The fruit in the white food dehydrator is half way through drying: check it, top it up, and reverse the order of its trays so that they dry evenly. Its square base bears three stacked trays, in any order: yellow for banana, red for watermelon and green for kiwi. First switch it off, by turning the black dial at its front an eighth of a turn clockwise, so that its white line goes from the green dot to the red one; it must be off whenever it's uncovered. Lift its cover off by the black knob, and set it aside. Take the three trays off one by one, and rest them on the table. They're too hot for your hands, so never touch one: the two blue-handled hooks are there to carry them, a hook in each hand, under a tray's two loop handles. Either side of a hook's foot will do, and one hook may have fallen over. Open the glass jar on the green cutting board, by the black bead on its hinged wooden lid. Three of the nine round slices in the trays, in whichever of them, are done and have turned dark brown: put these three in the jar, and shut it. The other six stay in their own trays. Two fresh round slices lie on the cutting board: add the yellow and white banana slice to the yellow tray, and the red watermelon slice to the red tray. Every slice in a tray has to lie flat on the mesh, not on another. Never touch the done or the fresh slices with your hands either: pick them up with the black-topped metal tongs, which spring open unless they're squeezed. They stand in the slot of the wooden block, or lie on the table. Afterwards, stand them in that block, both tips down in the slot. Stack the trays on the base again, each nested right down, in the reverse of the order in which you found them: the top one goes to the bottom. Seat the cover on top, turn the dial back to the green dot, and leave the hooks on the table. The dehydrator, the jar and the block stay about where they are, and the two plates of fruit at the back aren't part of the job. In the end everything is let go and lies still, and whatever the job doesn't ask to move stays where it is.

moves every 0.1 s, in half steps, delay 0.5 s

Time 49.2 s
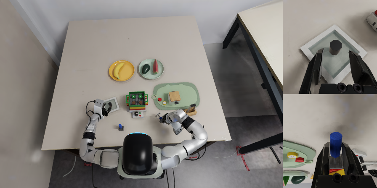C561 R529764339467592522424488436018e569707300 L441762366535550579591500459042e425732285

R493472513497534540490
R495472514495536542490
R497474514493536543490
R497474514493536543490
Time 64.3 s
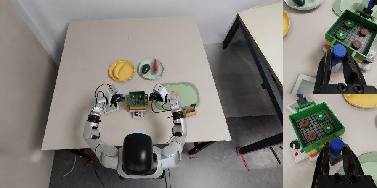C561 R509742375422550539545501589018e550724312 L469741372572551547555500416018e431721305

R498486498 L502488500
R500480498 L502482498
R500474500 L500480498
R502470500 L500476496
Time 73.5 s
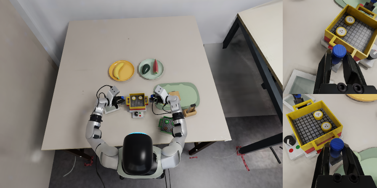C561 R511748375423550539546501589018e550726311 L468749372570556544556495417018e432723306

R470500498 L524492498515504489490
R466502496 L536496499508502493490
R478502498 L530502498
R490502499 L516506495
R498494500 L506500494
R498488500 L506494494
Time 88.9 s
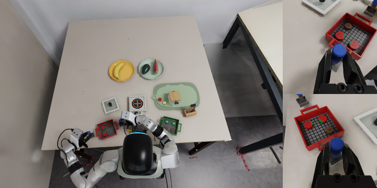C561 R462754334413549510512501599018e535741303 L419754317549550571583500444018e427730250

R615494540500536500490 L492500505
R619494543500538498490 L496498504
R619496542500538498490 L498498504
R613496540502536500490 L498498504
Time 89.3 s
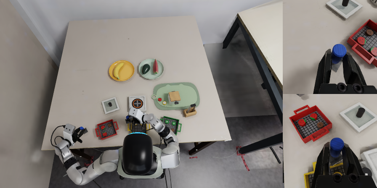C561 R475748338416549522526502597018e542740301 L407753324538550578590499457018e423728256

R607512538502532500490 L498498504
R599524537504530500490 L498498502
R589538534502528498490
R581544532502524498490
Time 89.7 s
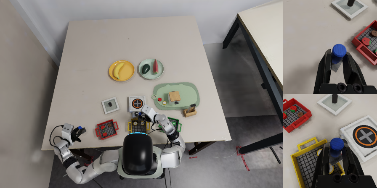C561 R494747344423551539546502589018e550741295 L405753324536550579591499459018e423728257

R558544524504518498490
R543544519504512498490
R525538512504506498490
R515538507
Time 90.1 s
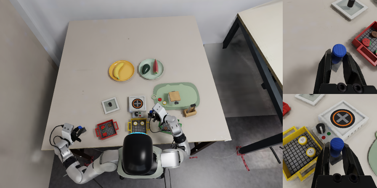C561 R511751349431551551561503579018e556741288 L405753324536550579591499459018e423728257

R508526501
R508512501
R506504502
R506502502
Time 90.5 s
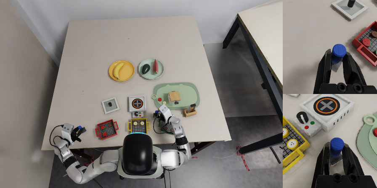C561 R519759352436550558568503573018e557742282 L405753325536550579591499459018e423728257

R508502501
R508502501
R508502501
R506502502
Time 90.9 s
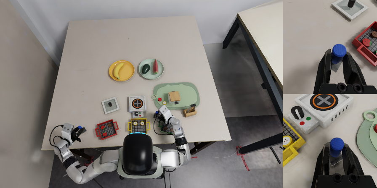C561 R520762353436550559569502573018e556743281 L405753325536550579591499459018e423728257

R506502500
R504502500
R504502500
hold
hold
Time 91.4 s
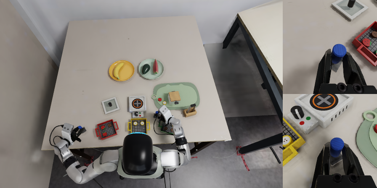C561 R520762353436550559568501573018e556743281 L405753325536550579591499459018e423728257

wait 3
R500502500498500498527
R500502500498500500527
R498500500500500500522
R494494502504498500505
R496494502
R496494500
R496496500
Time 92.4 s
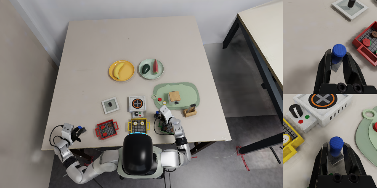C561 R521763353437551558569502572031e556743281 L405753325536550579591499459018e423728257

hold
hold
hold
hold
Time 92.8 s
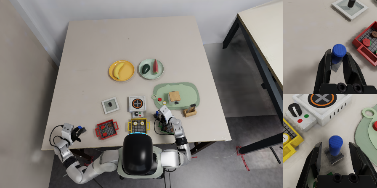C561 R521763353437551559569502572044e556743281 L405753325536550579591499459018e423728257

R513486487
R526470474
R546464473500508500500
R553464478500516502500
R569472489500530504500
R586476498500542502500
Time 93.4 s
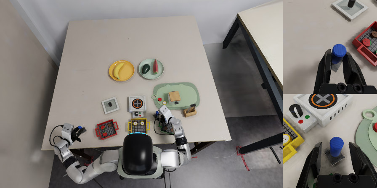C561 R521763353437551559569501573044e557742281 L405753325536550579591499459018e423728257

R595480513502550502500
R596480525502554502500
R591482544500556502500
R586484556500558502500
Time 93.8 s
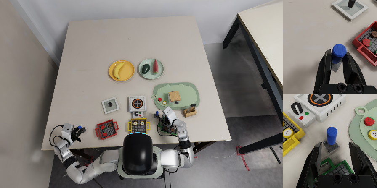C561 R529757348442551563574500568044e560741276 L405753325536550579591499459018e423728257

R574490557498552502500
R566500551496546500500
R544506529496528498500
R525510508496514500500
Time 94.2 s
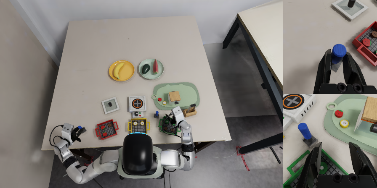C561 R545753353464550579591499542044e559742276 L405753325536550579591499459018e423728257

R512508497496506500500
R508506497
R506506498
R504502500
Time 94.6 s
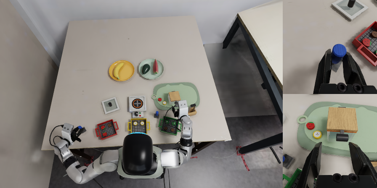C561 R554750362482548586598500520044e556742283 L405753324536550579591499459018e423728257

hold
hold
hold
hold
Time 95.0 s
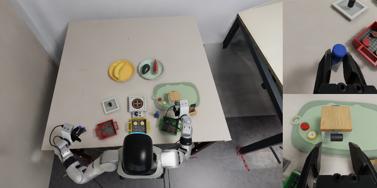C561 R556751362486550586599500516044e556742284 L405753324536550579591499459018e423728257

hold
R499514516
R498528534
R495534542
R493532541
R494520527502498498471
R495510512502498498471
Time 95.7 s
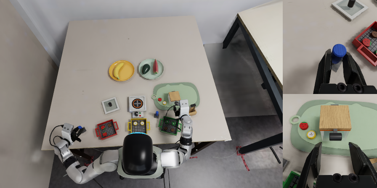C561 R556752362486550585599501515044e556742284 L405753325536550579591499459018e423728257

R494500504502498500483
R496498502500498500492
R496498500500498500492
R496498500500498500492
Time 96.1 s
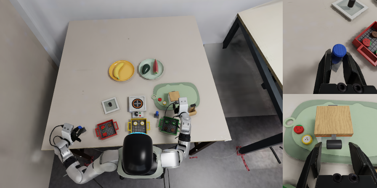C561 R556757369487550586599501515038e554742288 L405753325536550579591499459018e423728257

hold
hold
hold
hold
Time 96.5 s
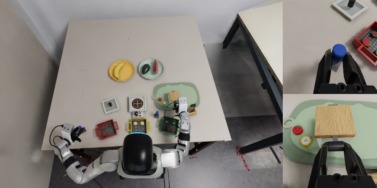C561 R556757370487550586599501515024e554742289 L405753325536550579591499459018e423728257

R498478504504498500490
R499456508506500500490
R497440516508500499490
R499436520508502501490
R500444524508502503490
R500450528506502504490
R501456536506502504490
R501460542506502502490
R499468546506502502490
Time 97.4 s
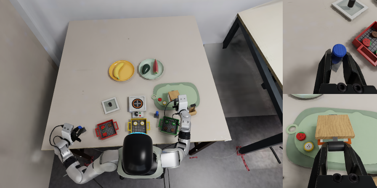C561 R555750372486547587599499516024e554740291 L405753325536550579591499459018e423728257

R496470552506500502490
R496478556508500501490
R496484558508502499490
R496490560508502499490
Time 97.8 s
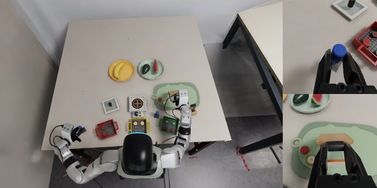C561 R554741377485543589599500516024e554737298 L405753325536550579591499459018e423728257

R494496563508502499490
R494502559508500499490
R494506555508500499490
R496504534506500500490
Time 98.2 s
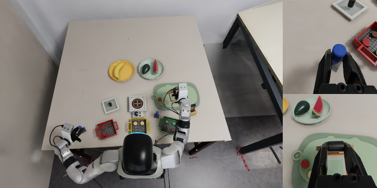C561 R552736386484540590599501517024e553732305 L405753325536550579591499459018e423728257

R497502516
R498496504
R498496502
R496496502
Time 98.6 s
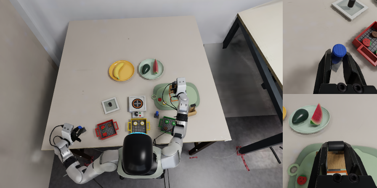C561 R551736396485536592599501516024e550727311 L405753325536550579591499459018e423728257

R496496502
R496496502
R498496502
R498496502
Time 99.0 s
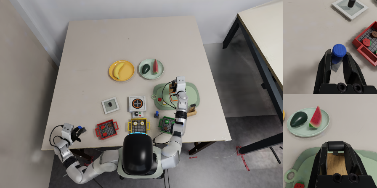C561 R551737399485534593599501516024e548724313 L405753325536550579591499459018e423728257

R498496502
R498496500
hold
hold
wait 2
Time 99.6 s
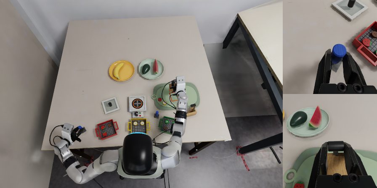C561 R551737399485535592599501516024e548724313 L405753325536550579591499459018e423728257

hold
hold
hold
hold
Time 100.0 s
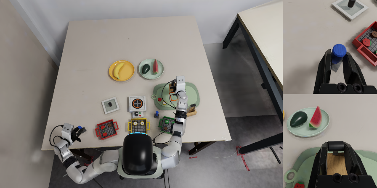C561 R551736399485535593599501516024e548724313 L405753325536550579591499459018e423728257

R500500500500500500519
R500500500500500500519
R502502500500500500514
R502506500
R502506500
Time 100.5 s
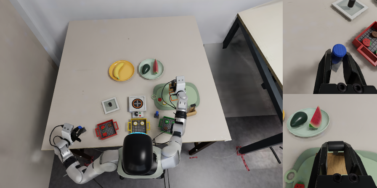C561 R551736399485535593599500516024e548724313 L405753325536550579591499459018e423728257

R502506500
hold
hold
hold
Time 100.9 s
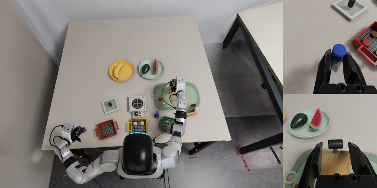C561 R551735400485533593599500516042e548724313 L405753325536550579591499459018e423728257

R504492476
R509484453
R520478438500500500520
R530472438502498502520
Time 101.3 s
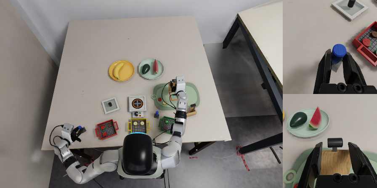C561 R551736400485534593599500516042e548725312 L405753325536550579591499459018e423728257

R547482426502496502511
R560486415502492502500
R571484407502492502500
R573480404504492502500
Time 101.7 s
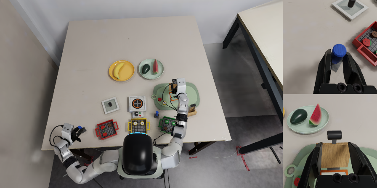C561 R552736395485535593599499516046e550728309 L405753325536550579591499459018e423728257

R573482402504492504500
R577480402504492502500
R573496402506492502500
R573510402506492502500
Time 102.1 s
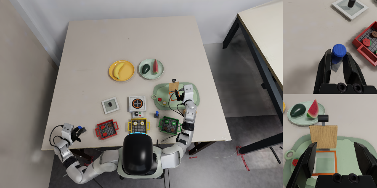C561 R562734381483535592598499518061e558732299 L405753325536550579591499459018e423728257

R552548420506494504500
R538574437506498502500
R517582463
R510578475
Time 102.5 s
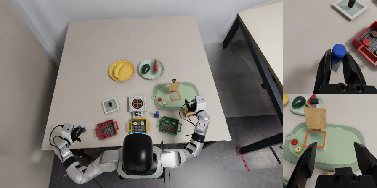C561 R574734364478536591597499524061e566732285 L405753325536550579591499459018e423728257

R507546487
R507528487
R509512489
R509510489
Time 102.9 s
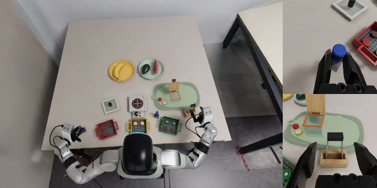C561 R581743352473532591596501529061e566735274 L405753325536550579591499459018e423728257

R509512489
R509510489
R507506491
R506502496
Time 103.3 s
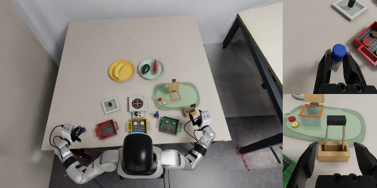C561 R581750351473531591596499528061e563738273 L405753325536550579591499459018e423728257

R504500498
hold
hold
hold
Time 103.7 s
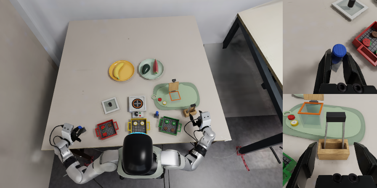C561 R581751350474532591596500528061e563738272 L405753325536550579591499459018e423728257

hold
R495504516494500496500
R490510533486500495500
R485518543483498493500
R485522541486498495500
R485524537490500497500
R486522535494500498500
R492516523
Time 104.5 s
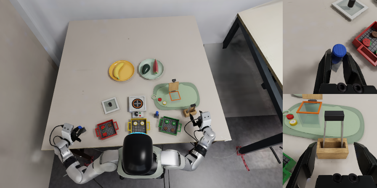C561 R582751351475534591596499527061e564738273 L405753325536550579591499459018e423728257

R493512511
R494504504500498500472
R492500505502498500472
R492500505500498500483
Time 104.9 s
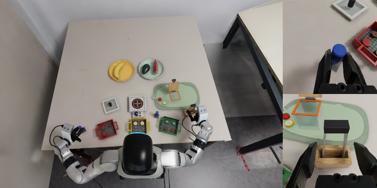C561 R579753358475540588596499527061e564737279 L405753325536550579591499459018e423728257

R492502505500498500495
R492502505
R494500502
R496502500500498500506
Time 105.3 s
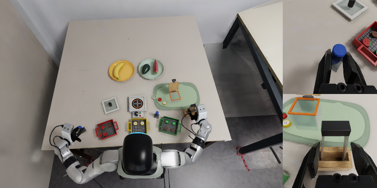C561 R579755359476541588596499527044e564736281 L405753325536550579591499459018e423728257

hold
hold
hold
R498476502
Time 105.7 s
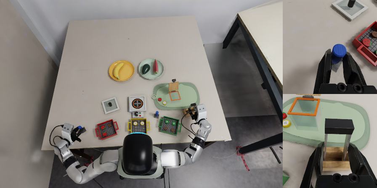C561 R579755360476541588596499527037e564736281 L405753325536550579591499459018e423728257

R498452502
R498436502
R502430504
R502432500
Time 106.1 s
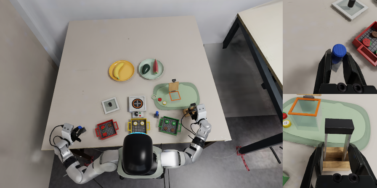C561 R579755360475541588596498528037e564736281 L405753325536550579591499459018e423728257

R500430494
R480450473504494502500
R461474455506488502500
R435492431508482501500
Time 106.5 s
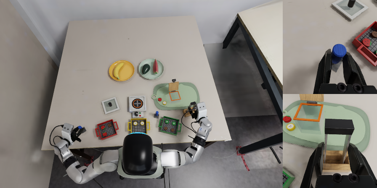C561 R578749360474543587596499529037e565735281 L405753325536550579591499459018e423728257

R418492418510476501500
R411490410512474503500
R409490410512472501500
R414492416512474501500
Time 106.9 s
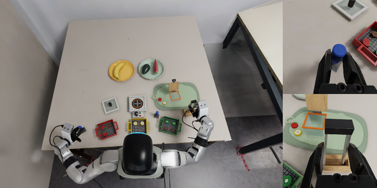C561 R575742357472543586595500531037e567733279 L405753325536550579591499459018e423728257

R420490422512476499500
R444504442510484499500
R463514463508488499500
R483514483504494498500
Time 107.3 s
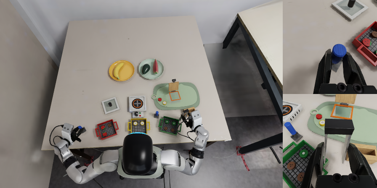C561 R561744342459540582590502544037e562738266 L405753325536550579591499459018e423728257

R495510492
R502506496
R504504496
R504504496
